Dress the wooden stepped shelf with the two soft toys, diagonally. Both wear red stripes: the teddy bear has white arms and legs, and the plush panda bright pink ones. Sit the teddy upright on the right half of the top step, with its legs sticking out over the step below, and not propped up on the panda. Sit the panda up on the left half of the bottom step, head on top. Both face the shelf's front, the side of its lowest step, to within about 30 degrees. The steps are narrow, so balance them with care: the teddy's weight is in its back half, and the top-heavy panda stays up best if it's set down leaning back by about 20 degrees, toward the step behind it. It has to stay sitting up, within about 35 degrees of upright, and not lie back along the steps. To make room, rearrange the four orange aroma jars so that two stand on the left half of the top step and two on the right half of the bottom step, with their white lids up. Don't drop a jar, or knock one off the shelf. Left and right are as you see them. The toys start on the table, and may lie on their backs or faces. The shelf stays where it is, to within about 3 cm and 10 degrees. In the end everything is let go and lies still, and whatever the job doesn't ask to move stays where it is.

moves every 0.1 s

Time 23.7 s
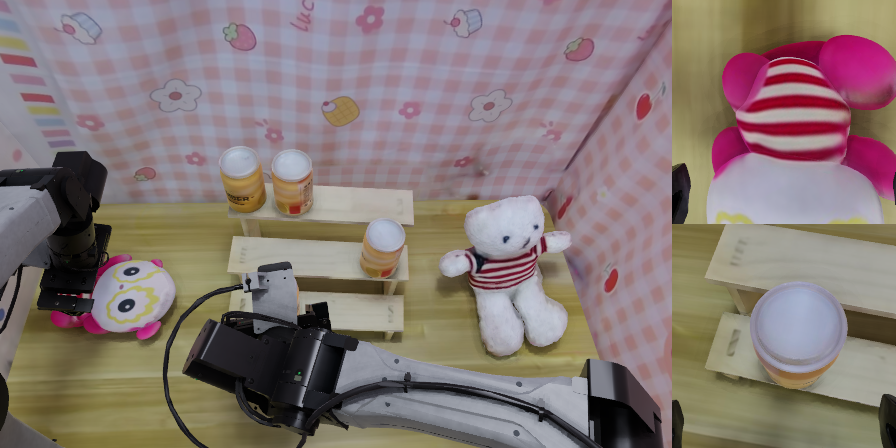C558 R481648308484572568598502522094 L401663326468595497492501600098

R508510505501502496500
R507510504501502496500
R507509504501502496500
R506508504501502496500
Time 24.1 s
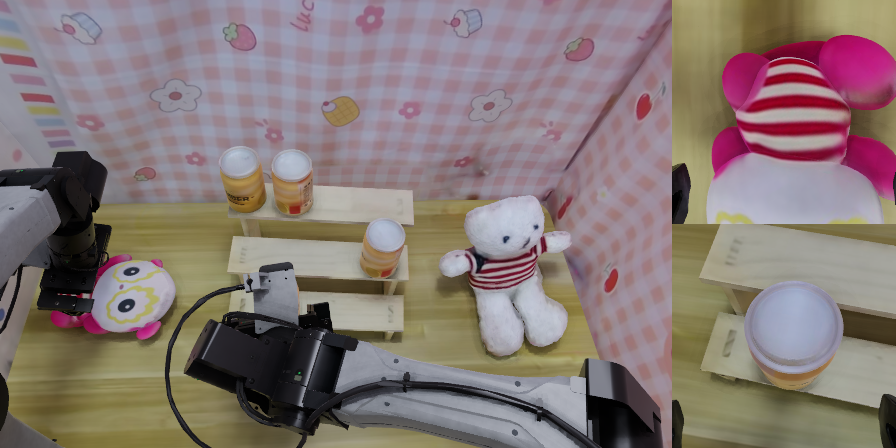C558 R482648308485572568598501521094 L401663326468595497492501600098

R505508504501501497500
R504506502
R502503501
hold
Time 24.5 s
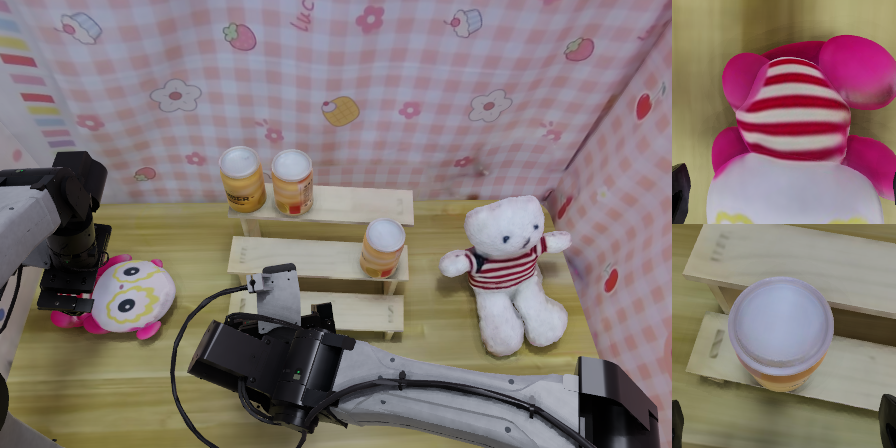C558 R483650309487572569598499520094 L401663326468595497492501600098

hold
hold
R499507508
R498514515
R499522520
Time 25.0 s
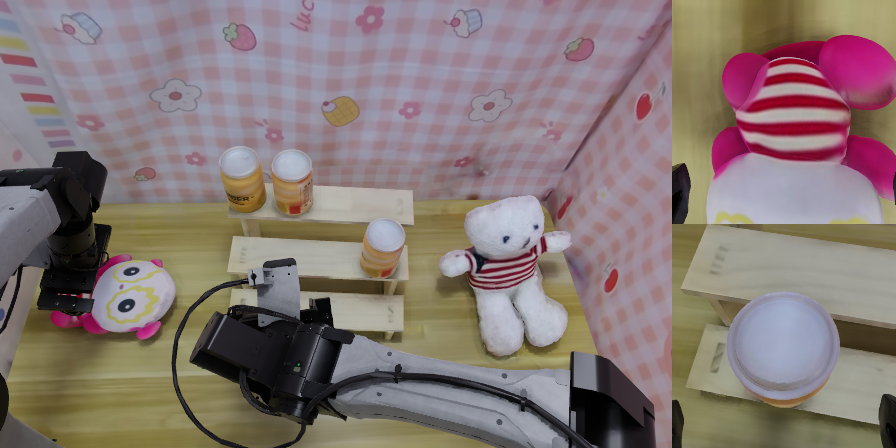C558 R482652313487570570598501518094 L401663326468595497492501600098

R498526520498498497500
R497525517498497497500
R496523515497497498500
R496520511497497498500
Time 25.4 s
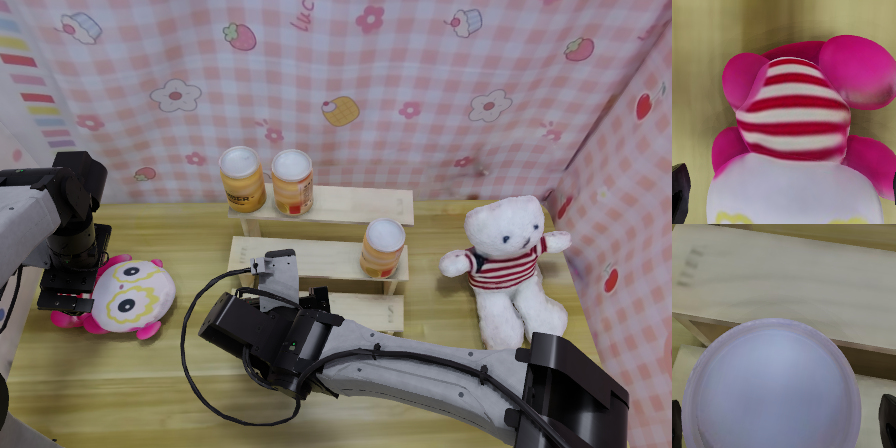C558 R482659321489570571599499517094 L401663326468595497492501600098

R496517508497497499500
R496512503497497499500
R497507499497497499500
R497503497497497500500
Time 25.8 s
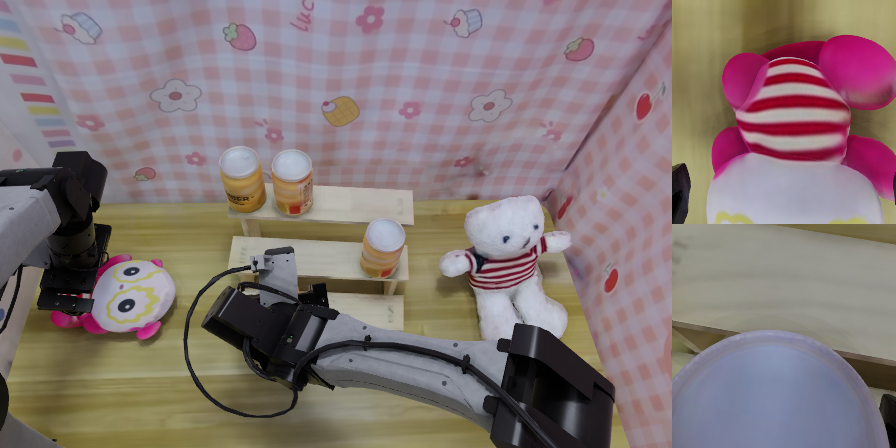C558 R482663323489570570598497518094 L401663326468595497492501600098

R497502497498497501500
R497501497498498501500
R497501497498498500500
R497500498
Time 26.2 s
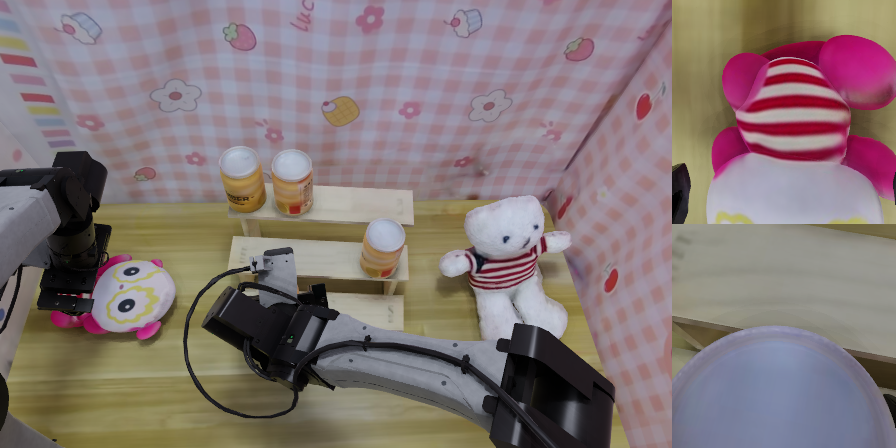C558 R481663322488571569598498519094 L401663326468595497492501600098

R498500498
hold
hold
R499498500
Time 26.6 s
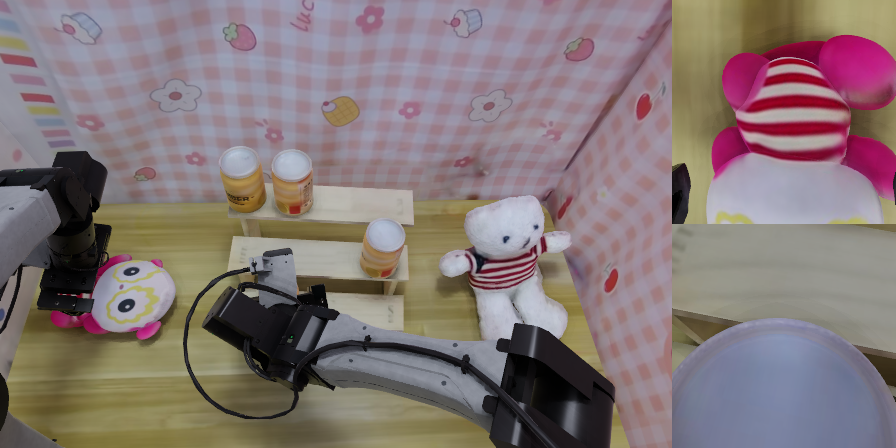C558 R481664322488572568598498520094 L401663326468595497492501600098

R499498500
R499498501
R499498501
R498498501
R499498501
R499498501
R498498501
R499498501
R499498501
hold
